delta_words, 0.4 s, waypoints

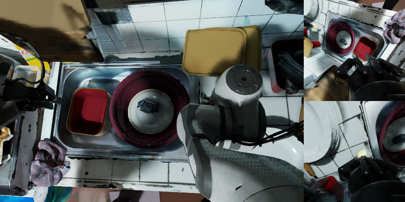R 125 755 140, 0 100 0, -91 0 41, 5. L -402 597 152, 33 94 0, -89 31 -33, 37. Camera 916, -14 96 24, 99 14 0

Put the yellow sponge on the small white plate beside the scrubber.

R up 3 near 5 tipaway 0 close 5 L right 0 close 1
